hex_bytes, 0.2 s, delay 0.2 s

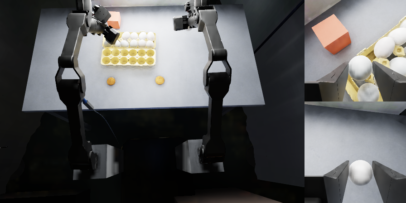R 183 759 654, -10 79 61, 99 0 16, 32. L -207 751 607, 35 79 51, 77 7 -64, 32. Camera 841, 0 95 30, 100 0 0

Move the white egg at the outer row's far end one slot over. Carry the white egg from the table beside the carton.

8027FD7EF800800800AC282384A837800800800AF5
